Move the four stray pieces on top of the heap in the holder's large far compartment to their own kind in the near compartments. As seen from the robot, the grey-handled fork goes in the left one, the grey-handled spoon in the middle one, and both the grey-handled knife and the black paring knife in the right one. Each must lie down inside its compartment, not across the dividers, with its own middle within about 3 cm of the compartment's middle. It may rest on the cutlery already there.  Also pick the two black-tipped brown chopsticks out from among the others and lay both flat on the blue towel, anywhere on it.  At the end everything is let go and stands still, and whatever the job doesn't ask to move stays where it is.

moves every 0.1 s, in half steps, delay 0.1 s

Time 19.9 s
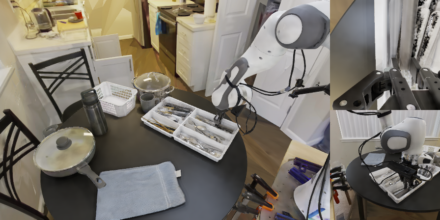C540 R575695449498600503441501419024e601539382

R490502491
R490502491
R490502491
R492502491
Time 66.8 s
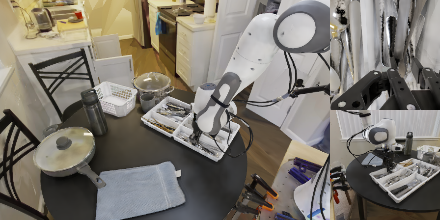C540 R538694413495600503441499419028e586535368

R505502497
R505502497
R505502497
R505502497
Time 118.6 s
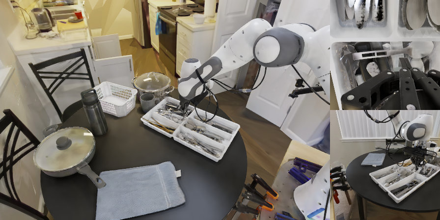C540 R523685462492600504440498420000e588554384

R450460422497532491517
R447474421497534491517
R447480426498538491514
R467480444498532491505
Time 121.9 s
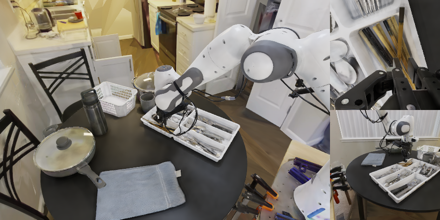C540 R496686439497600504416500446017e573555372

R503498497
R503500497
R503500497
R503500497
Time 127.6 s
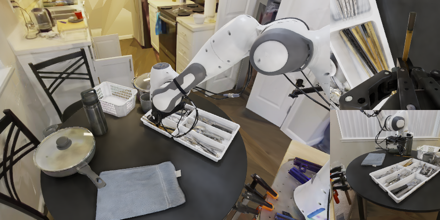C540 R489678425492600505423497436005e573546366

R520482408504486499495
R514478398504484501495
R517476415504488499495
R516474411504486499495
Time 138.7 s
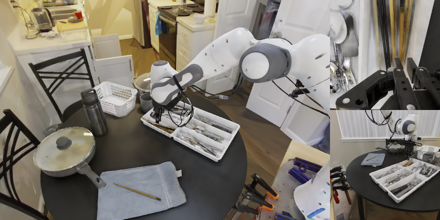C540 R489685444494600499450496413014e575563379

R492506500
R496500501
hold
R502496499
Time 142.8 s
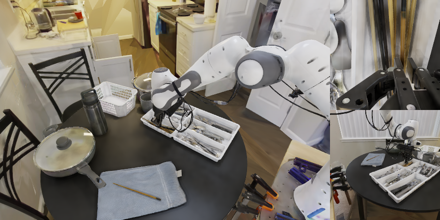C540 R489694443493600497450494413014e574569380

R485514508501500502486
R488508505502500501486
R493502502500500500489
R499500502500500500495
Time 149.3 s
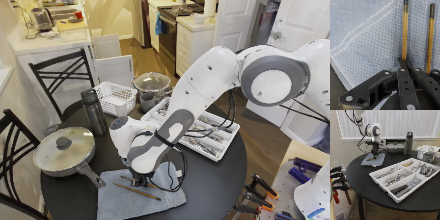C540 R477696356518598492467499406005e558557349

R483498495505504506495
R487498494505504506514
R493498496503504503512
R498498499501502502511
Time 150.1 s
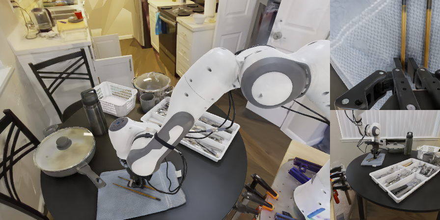C540 R475696356514599494465500406017e558557348

R506498500
R506498500
R504498499
R504498499
R504496499
R502496499
R502496501
R502496501
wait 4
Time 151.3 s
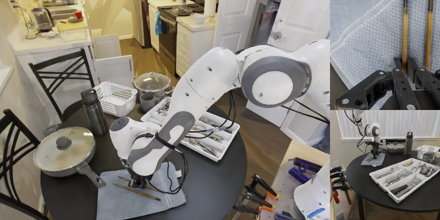C540 R475696356514599494465500406017e559555348

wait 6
R499462498
R499426498
R509390492501500502500
R524370484
R549362469504500507540
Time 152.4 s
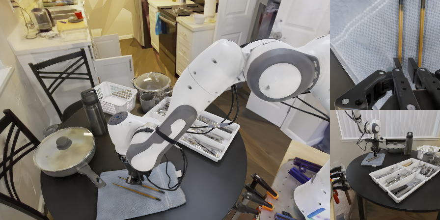C540 R473685356511599495466499406017e562548347

R568362454505502512540
R581366445506504516540
R589368441507504519540
R571406459506504514540
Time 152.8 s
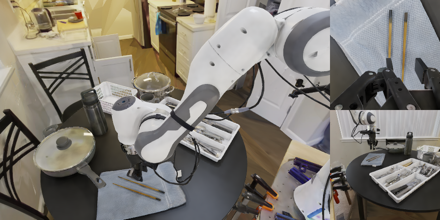C540 R481663348503600499467500406052e574531342

R553442478503504509540
R530476492501506504531
R511496499497506503521
R500504500497506503512
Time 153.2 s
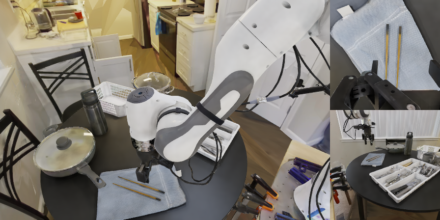C540 R487658346501600501467501406085e581523338

R494504498497506503500
R492500498
R492498498
R492498498
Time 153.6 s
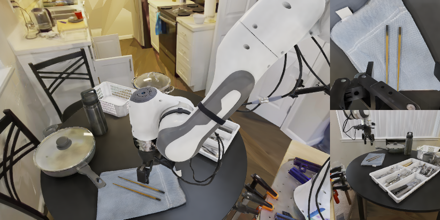C540 R487658346500600500465500406088e582523339

R494500498
R494500498
R496500499
R496500499
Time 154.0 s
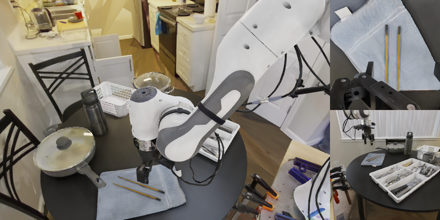C540 R487658346500600500464500407088e582523339

R496500499
R496500499
hold
hold
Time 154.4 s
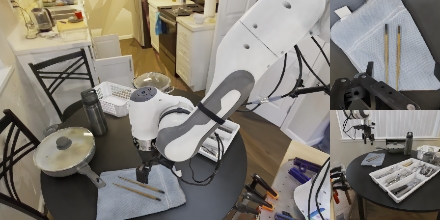C540 R486658346499600500465499407088e582523339

hold
hold
hold
hold
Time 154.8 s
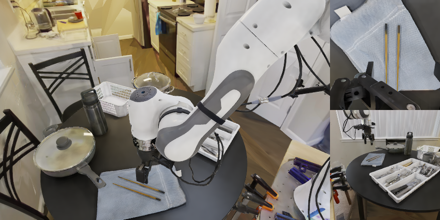C540 R486658346499600500465499407088e582523339

done
